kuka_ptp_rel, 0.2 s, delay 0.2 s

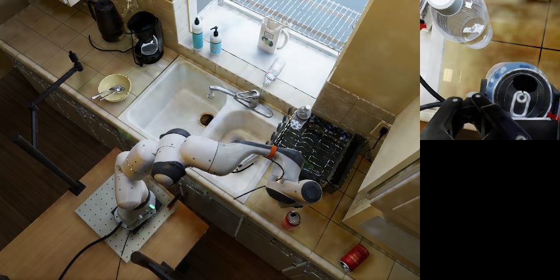R joints -41 27 -25 -80 28 103 98, 402 -566 147, 23 12 -97, 22 -97 -7, 65. Camera -112 -551 1417, 35 29 -89, 64 -77 0

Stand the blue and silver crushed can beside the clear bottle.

PTP_REL {A1 0.56, A2 3.34, A3 -0.05, A4 2.67, A5 0.11, A6 2.93, A7 4.63}
GRIP(65.0)
